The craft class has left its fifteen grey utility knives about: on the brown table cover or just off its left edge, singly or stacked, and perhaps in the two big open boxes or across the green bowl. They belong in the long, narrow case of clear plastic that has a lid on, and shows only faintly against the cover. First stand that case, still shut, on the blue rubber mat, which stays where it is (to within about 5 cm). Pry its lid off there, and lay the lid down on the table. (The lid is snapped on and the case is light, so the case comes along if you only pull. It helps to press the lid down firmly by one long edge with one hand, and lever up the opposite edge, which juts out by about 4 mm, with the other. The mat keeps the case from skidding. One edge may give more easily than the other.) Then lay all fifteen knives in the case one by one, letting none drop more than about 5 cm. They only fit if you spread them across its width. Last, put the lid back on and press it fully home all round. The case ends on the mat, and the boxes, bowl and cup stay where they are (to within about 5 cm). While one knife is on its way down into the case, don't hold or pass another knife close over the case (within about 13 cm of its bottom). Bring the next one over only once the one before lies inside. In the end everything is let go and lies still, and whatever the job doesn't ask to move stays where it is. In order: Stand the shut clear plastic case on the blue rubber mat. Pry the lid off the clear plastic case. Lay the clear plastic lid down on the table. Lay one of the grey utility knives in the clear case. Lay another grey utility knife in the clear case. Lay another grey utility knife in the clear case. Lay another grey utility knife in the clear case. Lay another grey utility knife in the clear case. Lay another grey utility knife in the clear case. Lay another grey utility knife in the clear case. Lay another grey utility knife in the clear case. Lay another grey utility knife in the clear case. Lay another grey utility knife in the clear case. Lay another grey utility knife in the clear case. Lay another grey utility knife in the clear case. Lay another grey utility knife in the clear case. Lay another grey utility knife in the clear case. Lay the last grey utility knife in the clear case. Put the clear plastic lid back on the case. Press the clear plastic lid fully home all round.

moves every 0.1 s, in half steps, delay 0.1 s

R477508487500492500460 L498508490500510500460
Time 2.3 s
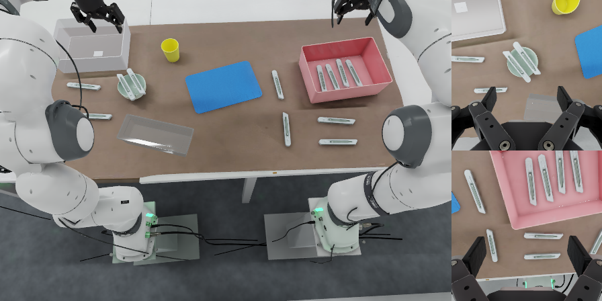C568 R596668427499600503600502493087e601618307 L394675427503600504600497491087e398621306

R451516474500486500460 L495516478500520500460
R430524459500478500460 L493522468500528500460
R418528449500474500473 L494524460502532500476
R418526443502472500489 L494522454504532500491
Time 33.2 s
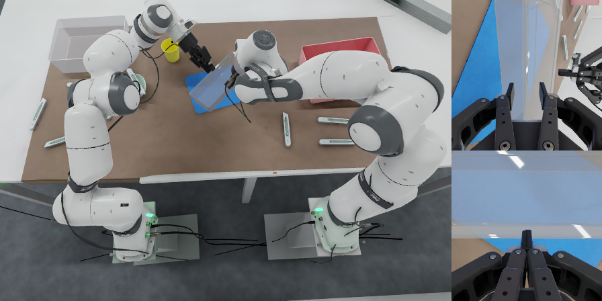C568 R498734418471593524563500577000e584624322 L478736435563557448544418464040e403668359

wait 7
R500502500
R500508502
R498512502
R498516502
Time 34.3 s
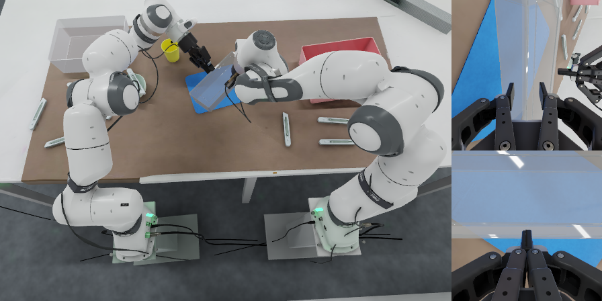C568 R498734418472593524563500577000e584625322 L478736435563557448544418464040e403668359

R498520500
R498520500
R498532500 L504502496
R500542500 L510502490
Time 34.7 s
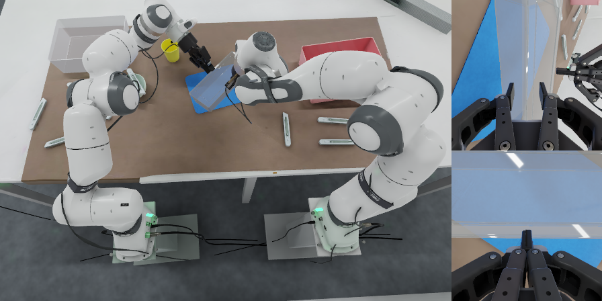C568 R498735418472593524563499578000e584625322 L478736435563557448544418464040e403667359

R502552498 L515502487
R504564496 L517500481
R504578496 L517498479
R506590494 L515496479
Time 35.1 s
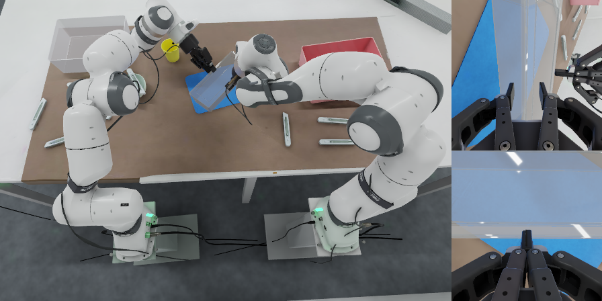C568 R498735418471592526563498578000e584625322 L480736433564557448544418464040e403667359

R506590494 L511494482
R506588494492500500500 L506494488
R506588494492500498500 L506480488
R506588494490500498500 L506466488
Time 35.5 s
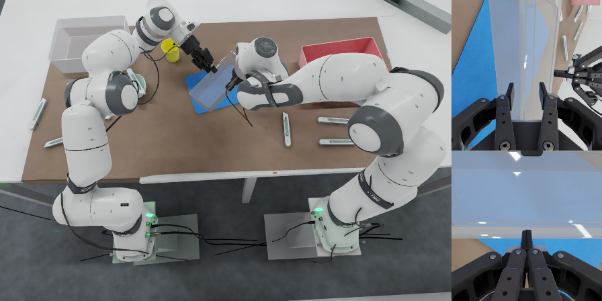C568 R498736418470591528563497577000e584624321 L480736433563558449545418464040e403665358

R506588494490500498500 L509452486
R506588494490500498500 L509442484
R506588494490500498500 L509446482
R506588494488500497500 L509452478
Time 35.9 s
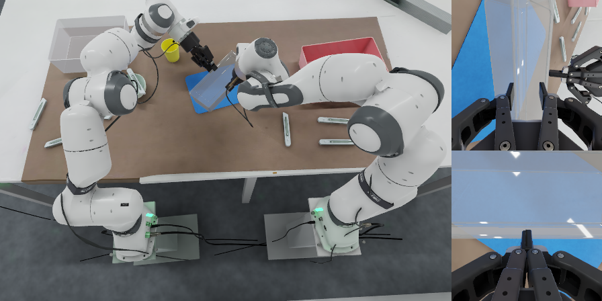C568 R498735418470591528563497577000e584624321 L481732433563559450546419463040e403663357

R500500500500500500500 L500500500500500500500
R500500500 L500500500
hold
hold
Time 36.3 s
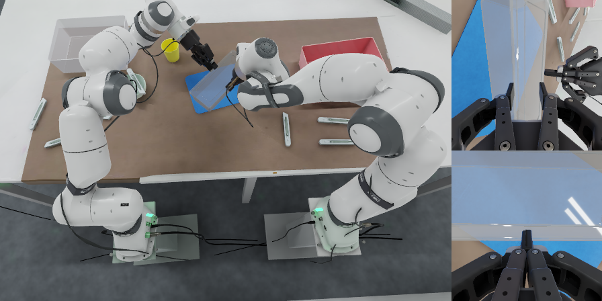C568 R498735418470591529563497577000e584624321 L481730433563559450546419463040e403662356

hold
R502516498
R502530498
R502544498
R504556496
R506570494 L504488490
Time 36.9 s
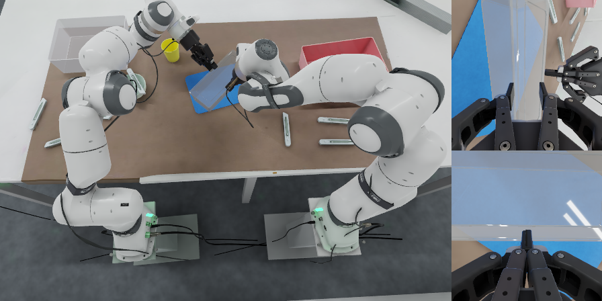C568 R498735418470590530563495577000e584624321 L481730433563559450546419463040e403662356

R506584492 L507478480
R508588492494500498500 L509476478
R508592492492500498500 L509474478
R506580494490500498500 L511468476
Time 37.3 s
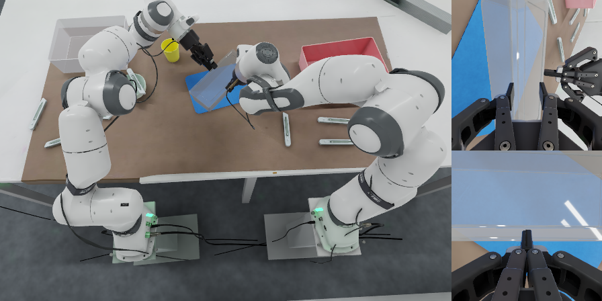C568 R498736418469589533563494577000e584624321 L481730433564559451546420463040e403661356

R504570496488500497500 L511464476
R500554498488500497500 L513458475
R496538502488500497500 L515454475
R496532502488500497500 L515460475
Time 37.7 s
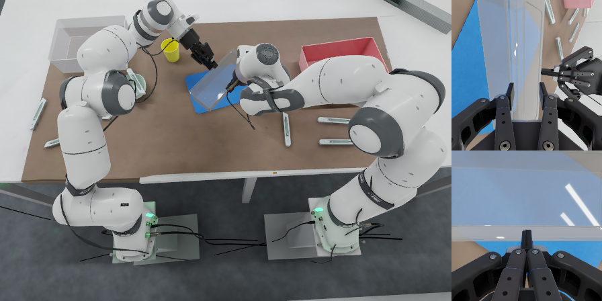C568 R498736418469589533563493577000e584624320 L481728432564560451546420462040e403659355

R494526504488500497500 L513468477
R492520504488500497500 L507482480
R490510508490500500500 L501492484
R490510508492500500500 L499496486
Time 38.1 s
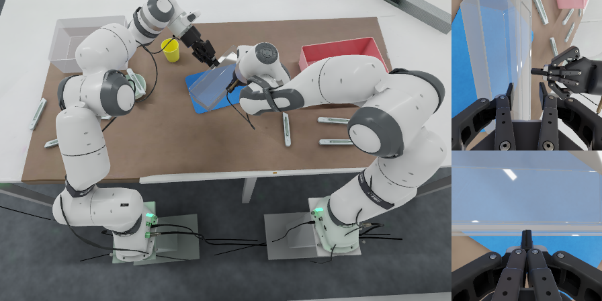C568 R499736417470590532563494577000e584624321 L483724431564559451545420462040e404657353

R490510508492500500500 L499496488
R490510506492500500500 L499494488
R490510506492500500500 L498494492
R490510506492500500500 L498494494
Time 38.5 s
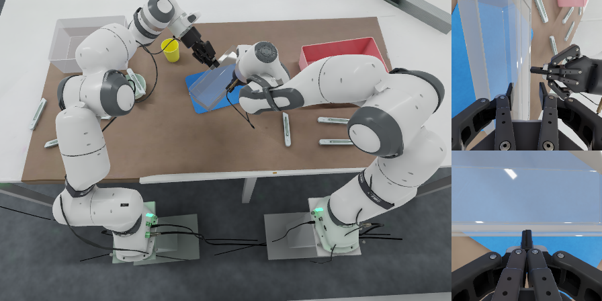C568 R499736418471590531563494577000e584624321 L483724430563559450546419463040e404657353

R490510506494500502500 L496496498
R490510506494500502500
R490510506
R492510504
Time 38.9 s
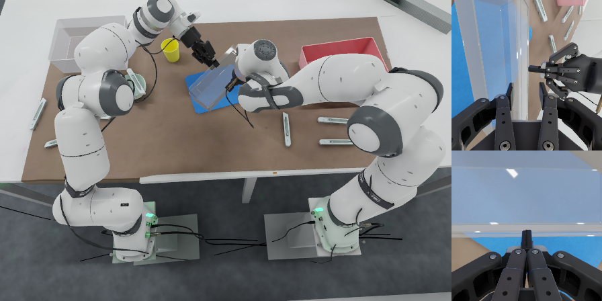C568 R498736418471591530564495577000e584625321 L483723429563559450546419463040e404656353

R494512502
R496512500
R496512500
R496512500
R496512500
R496512500
R496512500
R496512500
R496512500
R496512500
R496512500 L502502502500500500460
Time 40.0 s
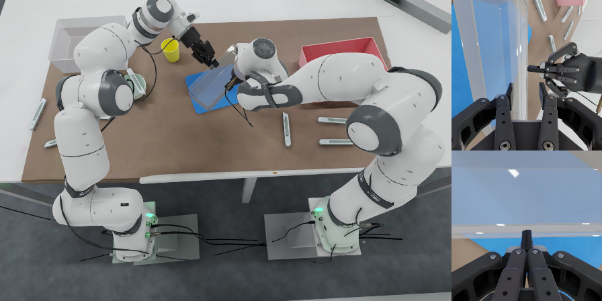C568 R498736418471591529564496576000e584625322 L483723429564559450546419463040e403656353

R496512500 L502502502500500500460
R496512500 L502502502500500500462
R498512498 L500502502500500500478
R498512498 L502502502500500500492
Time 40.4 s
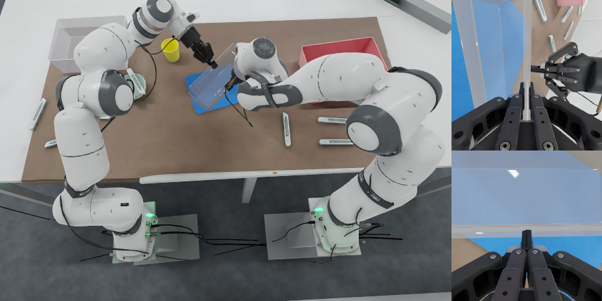C568 R498736419471591529564496576000e584625322 L483723429564559450546419463008e403656353

R498512498 L502502502500500500492
R498512498 L500502502500500500492
R498512498
R498512498
R498512498
R498512498
R498512498
R498512498
R498512498
R498512498
R498512498
R498512498
R498512498
R498512498
R498512498
R498512498
R498512498
R498512498
R498512498
R510486488500496500540
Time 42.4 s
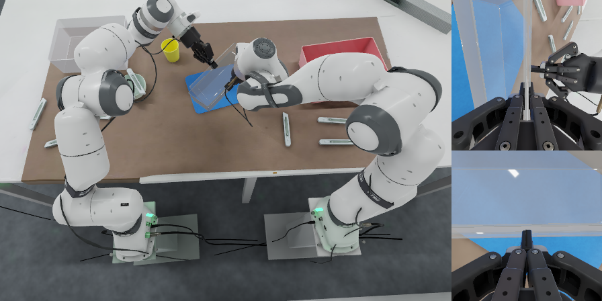C568 R498736419471591529564496576000e584625322 L483723429564558450545419463008e403656353

R523460479500496500540
R535436469500496500540
R537436470502496498529
R564438465502504496516
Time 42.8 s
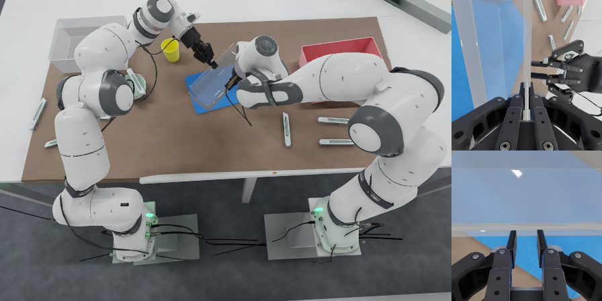C568 R498734418469591527564499577032e585624321 L483723429564558450545419463008e404657353

R588448458500510496500
R610462453498514496500
R624470449498516494500
R630476447498518494500 L498480500
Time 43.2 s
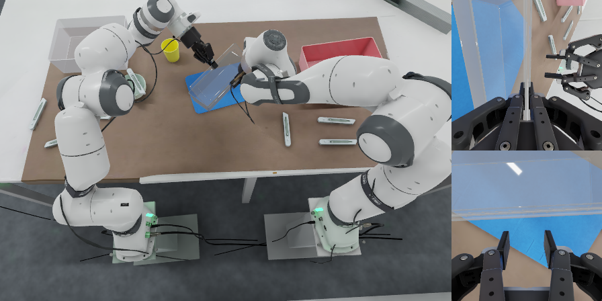C568 R505728415470592526568501573041e588621314 L483723429564558450545419463008e404657353

R632478447498518494500 L498460500
R632478447498518494500 L498444490
R630478447498518494500 L499434474
R630478447498518494500 L500438450
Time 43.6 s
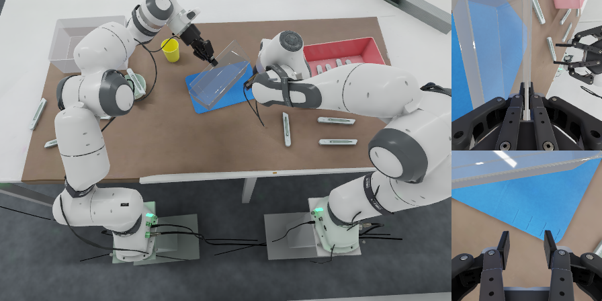C568 R520728411475593525575502566041e591619304 L483720431564559451546419462008e404656353

R628478447498518496500 L499446430
R626478447498520496500 L498462414
R626478447498520496500 L496476404
R624478445498520496500 L494486402
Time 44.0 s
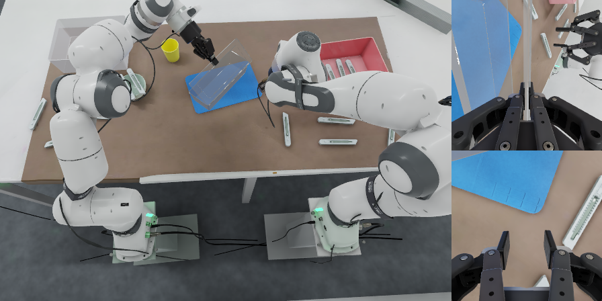C568 R535727408479595524581503559041e595617296 L484714425562560450546420462008e404650348

R622480445498520498500 L494494402
R622480445498522498500 L494496402
R620482443496522498500 L496498402
R618482443496522498500 L496498402
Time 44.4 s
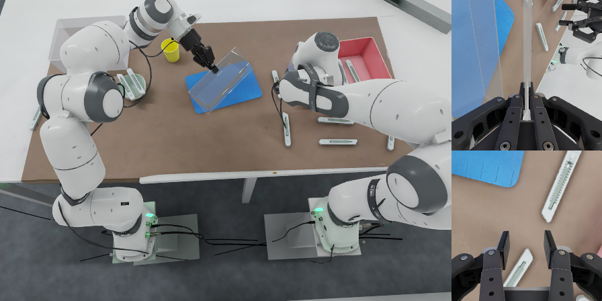C568 R550726404483596522586504550041e598617287 L484713414562559449546419463008e403642341

R616482443498522498500 L496498402
R616484445498522498500 L494498402
R616484443498524498500 L494498404
R616486443498522498500 L494500404
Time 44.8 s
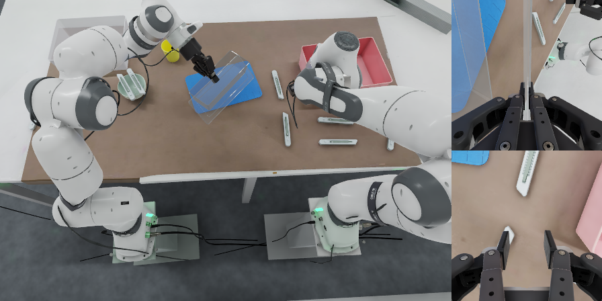C568 R564724400486597519591505541041e599618280 L485713404562559448546419463008e403635333

R616486443498522496500 L494500404
R616492443498520496500 L494502404
R616498443498518494500 L494502406504496498492
R614502443498518494500 L494504406504496498492
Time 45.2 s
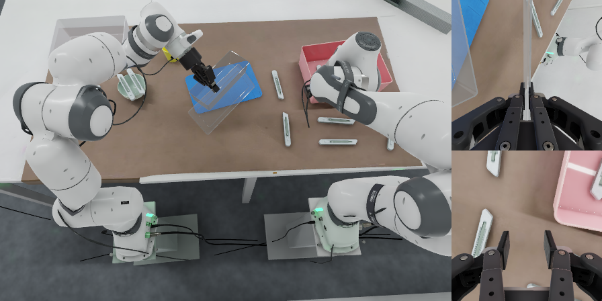C568 R579724396487598517595507531041e600619274 L485713393562558448546419463008e403629324

R614506443498520494500 L494504406504496498492
R612508443498520494500 L494504406504496498492
R610508443498520494500 L492504406504496498492
R609508442498518494500 L492508408506494498492
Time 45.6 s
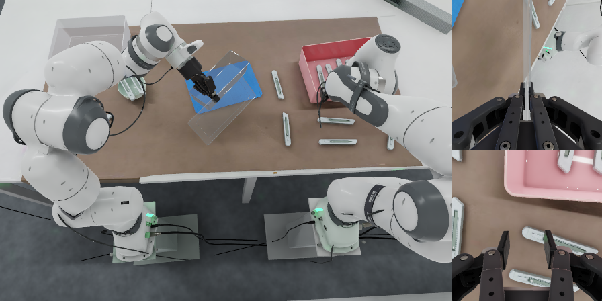C568 R594725392490598515598507520041e600620270 L486713382562558447545419463008e404625316

R607508442496518494500 L492514410506494498492
R605510442496518494500 L492526414506494500492
R605510442496518494500 L492536416504494500492
R603510442496518494500 L493550434504496500492
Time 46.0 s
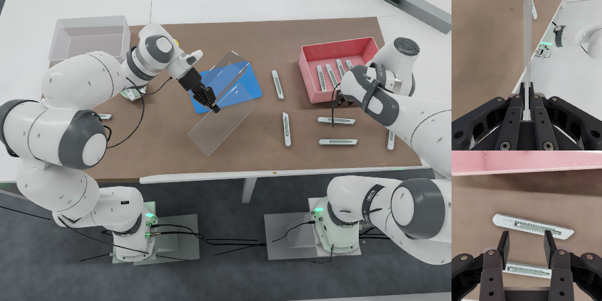C568 R609727388493599512599506509041e599621269 L486714372562558448545419463008e406622307

R601512442496518494500 L494562448504496498492
R598512444496518494500 L496570464504496498492
R598514444496516496500 L499574474504496498492
R596514446496516496500 L501574480
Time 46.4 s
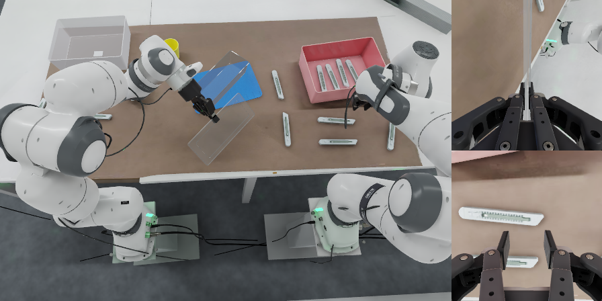C568 R623728383495599509600505498041e598621269 L485722366562560449546420462008e406622305

R596518448494516496500 L505572484
R596520450492516496500 L505562484
R596522452492516496500 L505550486
R598520456492516496500 L505542486
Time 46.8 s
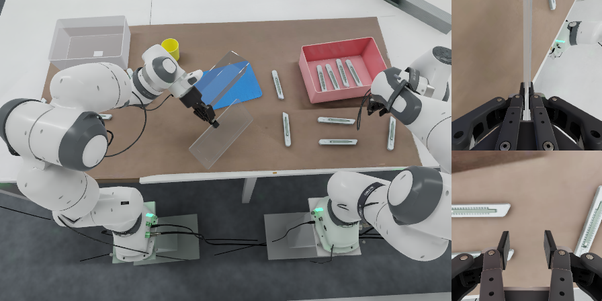C568 R637730377497600507599504488041e597620270 L484731366562560449547420462008e406622308

R600518460492516496500 L505536486
R602520462490516496500 L505532484
R600522464490518496500 L505530484
R589534468490514496500 L505522484
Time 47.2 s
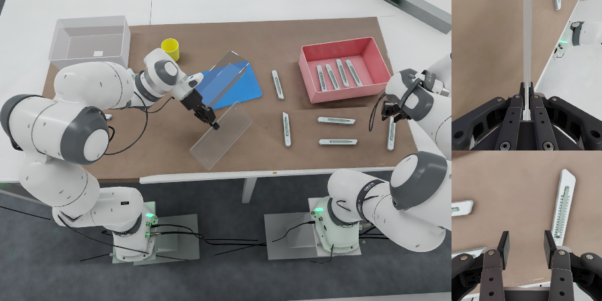C568 R651732373498600504597502477041e598619275 L485735366562560449547420462008e406624311

R579542471492510496500 L503516484
R555556480496504496500 L503512484
R537564488 L503510484
R520552491 L503510484
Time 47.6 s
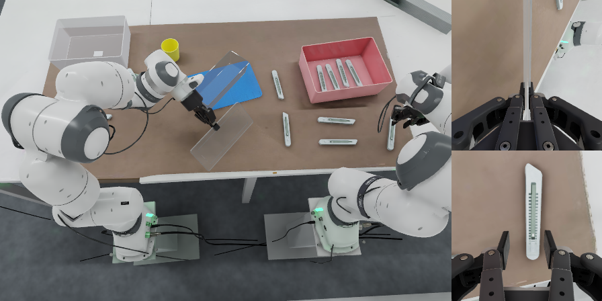C568 R661738370498600500595501470041e602618282 L485737366562560449547420462008e406624312

R510550488 L503510484
R506544488502496496500 L501510484
R503536486502496496500 L501506488
R501534484502496496500 L498500494
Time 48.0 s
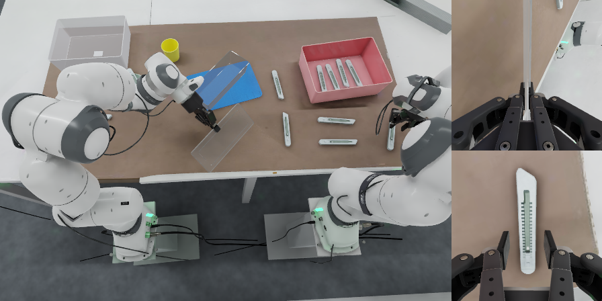C568 R663745370499600499595501470041e605617289 L485738365563559449546419463008e406624312

R499530484504496496500 L496498498
R499524486504496496500 L496498498
R499522486504496496500 L496498498
R499522486504496496500 L496498498
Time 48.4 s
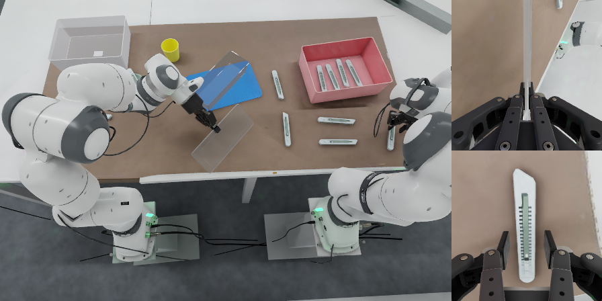C568 R663749370499600498595500469041e606617291 L485738364563559450546419463008e406624312

R499524486504496496500
R497522486504494498500
R497520486502494498500
R497514486504496498500
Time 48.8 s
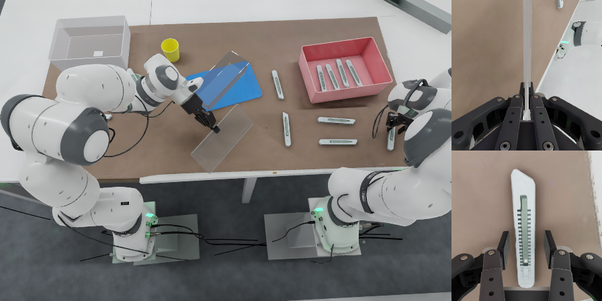C568 R663751370499600498595500470041e607617293 L485738364563560450546420462008e406623311

R497510488504496498500
R497506488504496498500
R494504490504496498500
R494504490504496498500
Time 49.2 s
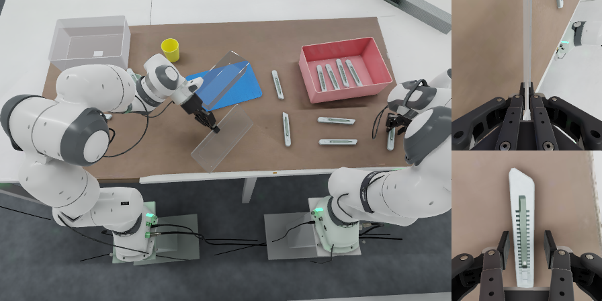C568 R664752370499600498595500470041e608617294 L485738364563560450546420462008e406623311

R494504490504496498500
R494504490504496498500
R492500492
R492496494
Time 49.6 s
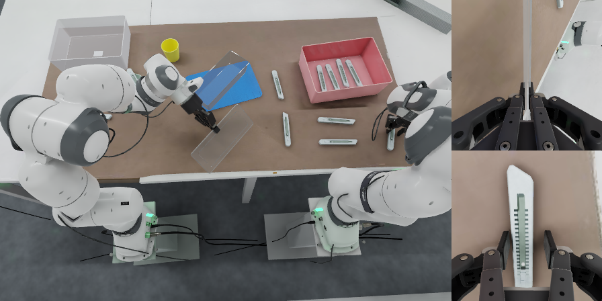C568 R664754369499600499596500470041e608617294 L485738364563560450546420462008e406623311

R494492498
R496490498
R498490498
R498494498
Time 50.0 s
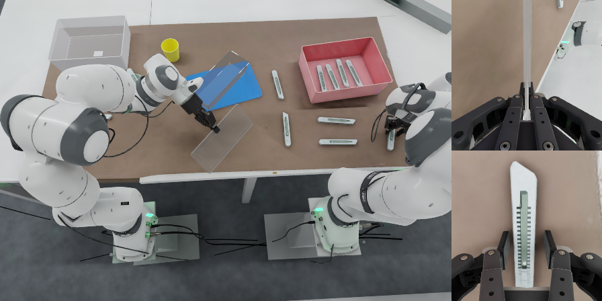C568 R663753369500600500596500472041e608617293 L485738364563560450546420462008e406623311

R498496498
hold
hold
hold
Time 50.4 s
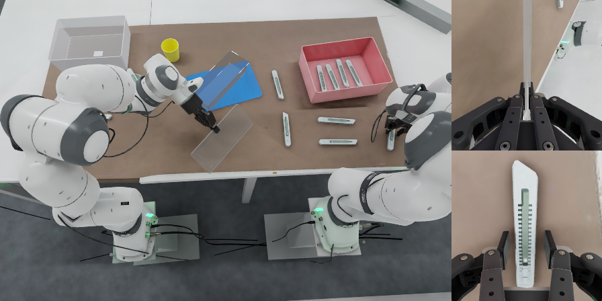C568 R663753368500600501596500472041e607617291 L485738364563560450546420462008e406623311

hold
R502502500498500500460 L502500502498500498533
R502502500498500500460 L502500502498500498533
R500502500498500500460 L502500502498500498533
R500502500498502500474 L502500502498500498521
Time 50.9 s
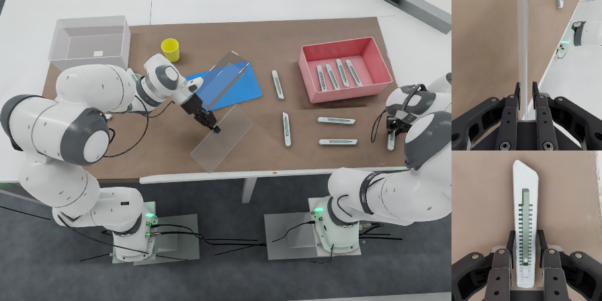C568 R663753368500600500596500472024e607617291 L485738364563560450546420462026e406623311

R500502500498502500478 L502500502498500498509
R500502500498502500478
R500502500498502500478
hold
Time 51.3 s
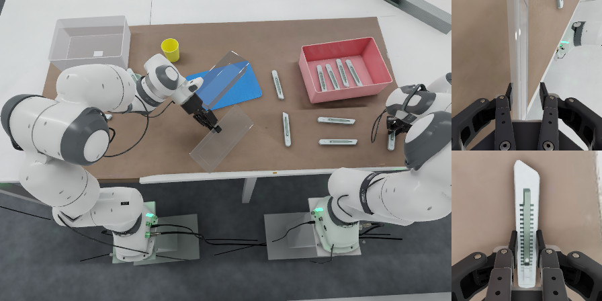C568 R663753368500600500596500472022e607617291 L485738364563559450546420462041e406623311

hold
hold
L498496500
hold
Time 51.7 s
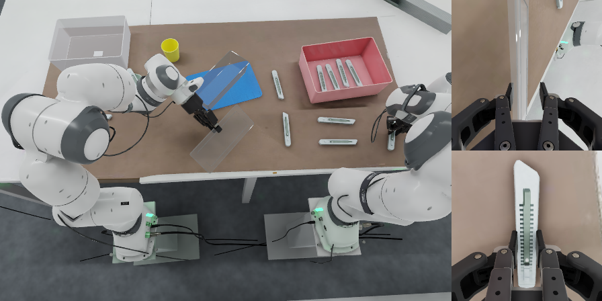C568 R663753368500600500596500471022e607617291 L485738364563559450545419463041e406624312

R498472502 L498506500504500504500
R498442504 L498516500508500510500
R498418506 L498524500511500512500
R477404515 L498536500517500519500
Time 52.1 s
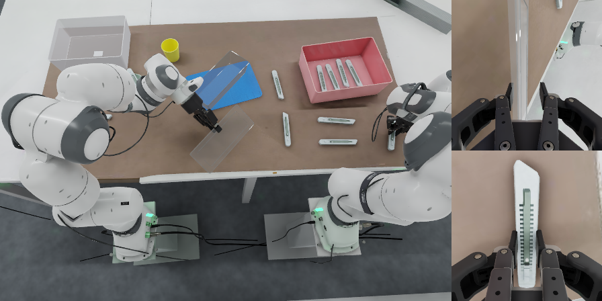C568 R662750368500600497596500471022e606617290 L485738365563559450546419462041e406624312

R455404520506502498490 L496546498519500525500
R457430516508502498490 L492540492517500523500
R447446520508504498490 L480534497513500523500
R439458521508506498490 L468526507513500523500
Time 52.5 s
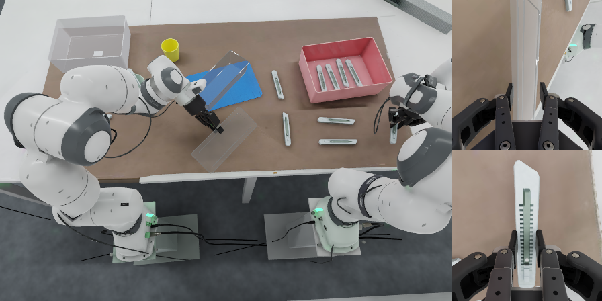C568 R658739370500600497595499470022e602618283 L487742365561565454549424458041e407624312

R425464525506506500490 L457518516511500520500
R415466526506506500490 L451510522507500516500
R411464528508508502490 L451486522507498516500
R409464528510508504490 L453462524507498516500
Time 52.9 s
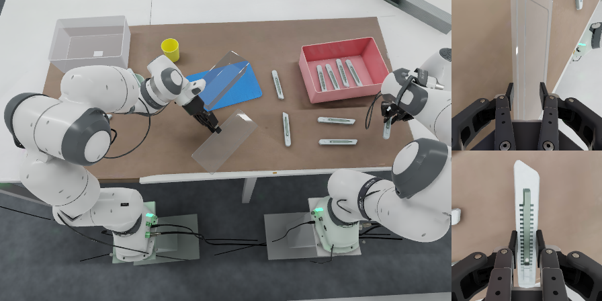C568 R649735373502600496594496467022e600618280 L484744368558568456552427456041e407624311

R415466524510508506490 L461432512507496518500
R425470521510506506490 L466410503507496520500
R431472519508506506490 L468398497507494522500
R447478514508504506490 L468420493507496520500
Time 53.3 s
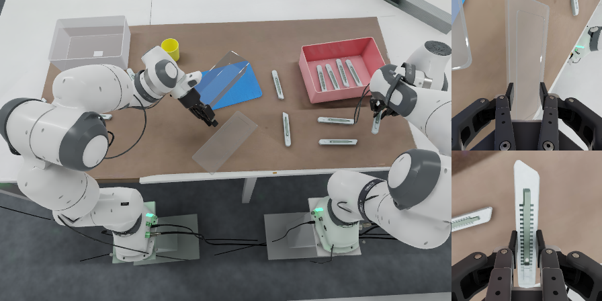C568 R639732377503600496593496464022e598619277 L481736371557570458555429456041e407622307

R439474519508504506490 L444442496509494522500
R429468525508506506490 L418462501507492522500
R417464531508508504490 L396482504507492522500
R409460532508508504490 L384496503505490522500
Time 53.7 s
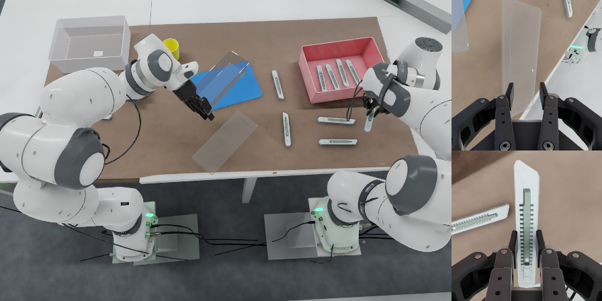C568 R632730379503600496592496461022e597619276 L476725372554575462560434455041e407620297

R406460534510508506490 L382506501505490522500
R406462534508508506490 L384510499505492522500
R409466532508508506490 L386510499507494520500
R409470532508508506490 L388508497507494520500
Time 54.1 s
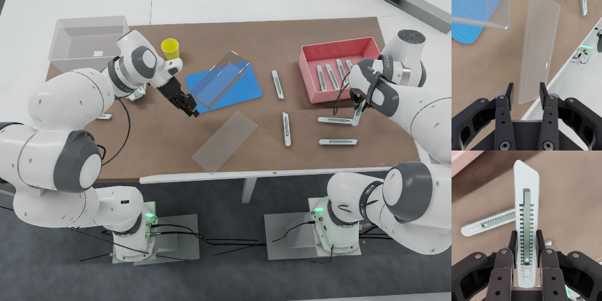C568 R620727383504600497590495458022e596619275 L461725376552578465566438458041e405619294

R406476534508508508490 L386508497507496520500
R406480534506508508490 L386508497507496520500
R406484536506506508490 L386508497507496520500
R406488538504506508490 L388506497507496518500
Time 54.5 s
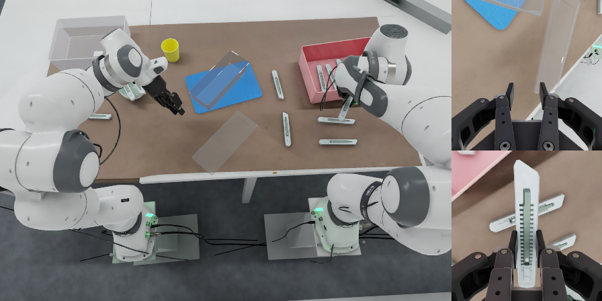C568 R607724387504600498589496454022e595619275 L447726378549582469571442459041e404619292

R406492540504508508490 L388506497507496518500
R404496544502508508490 L388506495507496518500
R404498546502508510490 L390506495507496520500
R402498546502508510490 L390506495507496520500
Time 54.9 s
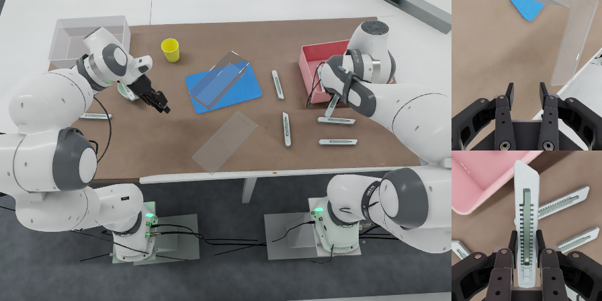C568 R595723390505600499587495451022e594619277 L433727381546584472575447460041e403619291

R402498548502508510490 L392506497507496520500
R402498548502508510490 L392506497507496518500
R400498548502508510490 L390506501507496518500
R400498548502508510490 L388506503507496520500
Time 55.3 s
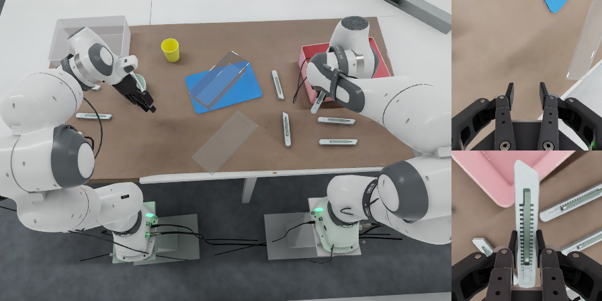C568 R583723394505600499585495448022e594618282 L418728382543587475578451462041e401619291

R402498548502508510490 L392504507507496520500
R400498548501508512490 L391504511507496520500
R400498548501508512490 L391504515507496520500
R402498548502508510490 L393506518507496520500
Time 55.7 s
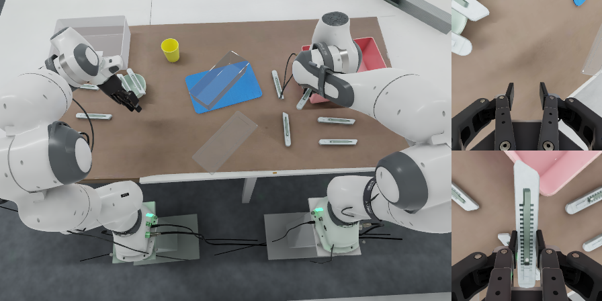C568 R571723398505600499583496444022e593618288 L404729383539589478582456464041e400619291

R400500548502508510490 L393510520507496518500
R400500550502508510490 L391512521507496518500
R404500550502506508490 L393514524505496518500
R406500552502506506490 L391514523505496518500
